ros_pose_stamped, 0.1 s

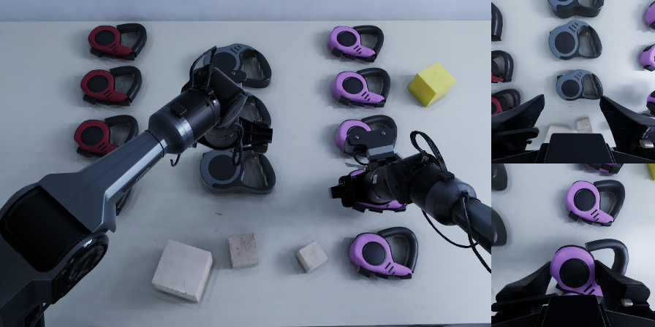R 292 -234 68, 27 2 -96, 14 -99 2, 75. L 351 29 142, 17 -2 -98, -9 -100 0, 99. Camera 1 5 851, 40 -2 -92, 0 -100 2
right_pose: {position: {x: 0.2923, y: -0.2342, z: 0.0675}, orientation: {x: -0.988, y: -0.069, z: -0.137, w: 0.001}}
right_gripper: {position: 0.0750}
left_pose: {position: {x: 0.3508, y: 0.0285, z: 0.1422}, orientation: {x: 0.995, y: -0.044, z: 0.087, w: 0.005}}
left_gripper: {position: 0.0985}

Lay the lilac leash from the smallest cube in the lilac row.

right_pose: {position: {x: 0.3056, y: -0.2457, z: 0.0394}, orientation: {x: -0.988, y: -0.037, z: -0.151, w: -0.004}}
right_gripper: {position: 0.0343}
left_pose: {position: {x: 0.3509, y: 0.0285, z: 0.1422}, orientation: {x: 0.995, y: -0.044, z: 0.087, w: 0.005}}
left_gripper: {position: 0.0996}
